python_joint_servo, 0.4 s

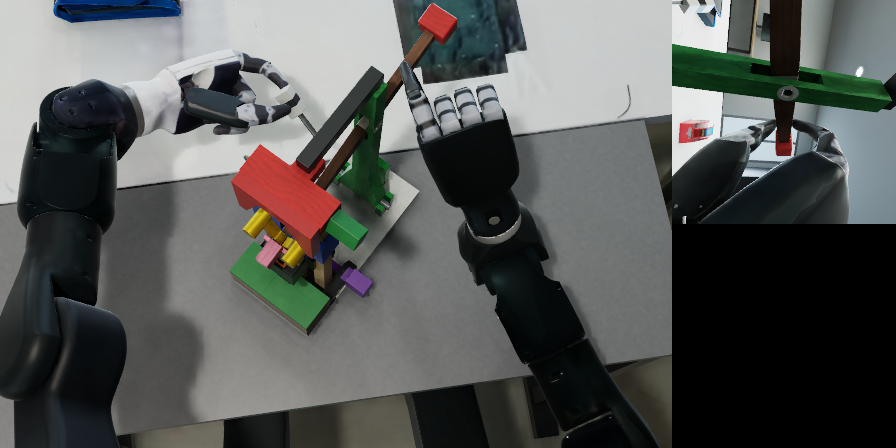R joints -32 -9 16 19 -87 5 -54, 543 -78 233, 95 30 12, -17 14 98, 16, tips 19 96 171, 20 132 188, 2 93 123, -16 98 125, -34 101 121. L joints -68 18 -34 76 -30 9 -54, 568 32 131, -33 -94 1, 85 -30 -42, 15, tips 11 94 168, 13 132 179, 20 94 118, 37 92 111, 53 94 119. Camera 182 26 1018, 27 -3 -96, -11 -99 0
right.servo_j([-0.556, -0.158, 0.280, 0.329, -1.514, 0.085, -0.936])
right.gripper.move(0.016)
right.move_thumb(0.019, 0.096, 0.171)
right.move_index(0.020, 0.132, 0.188)
right.move_middle(0.002, 0.093, 0.123)
right.move_ring(-0.016, 0.098, 0.125)
right.move_little(-0.034, 0.101, 0.121)
left.servo_j([-1.195, 0.316, -0.588, 1.334, -0.527, 0.149, -0.944])
left.gripper.move(0.015)
left.move_thumb(0.011, 0.094, 0.168)
left.move_index(0.013, 0.132, 0.179)
left.move_middle(0.020, 0.094, 0.118)
left.move_ring(0.037, 0.092, 0.111)
left.move_little(0.053, 0.094, 0.119)

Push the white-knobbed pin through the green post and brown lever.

right.gripper.move(0.000)
right.move_thumb(0.019, 0.095, 0.171)
right.move_index(0.020, 0.131, 0.188)
left.servo_j([-1.186, 0.285, -0.451, 1.384, -0.671, 0.200, -1.034])
left.gripper.move(0.000)
